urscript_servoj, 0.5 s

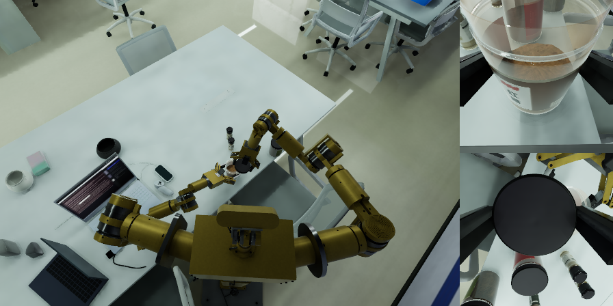R joints -12 97 42 -43 52 103 -108, 415 -4 188, -1 15 -99, 29 95 14, 83. L joints 76 85 -39 -99 11 53 -30, 447 39 84, 59 -60 -54, -70 -71 2, 83. Camera -179 43 1423, 48 2 -88, 5 -100 1
servoj([-0.2158, 1.6912, 0.7415, -0.7513, 0.9163, 1.7901, -1.8846]) # right
rq_move(21) # right
servoj([1.3210, 1.4905, -0.6763, -1.7294, 0.1912, 0.9224, -0.5214]) # left
rq_move(23) # left

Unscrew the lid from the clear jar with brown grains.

servoj([-0.3773, 1.4228, 0.9435, -1.0127, 1.0726, 1.7031, -1.4206]) # right
rq_move(135) # right
servoj([1.2339, 1.2741, -0.7941, -1.6893, -0.0141, 0.8109, -0.5102]) # left
rq_move(139) # left
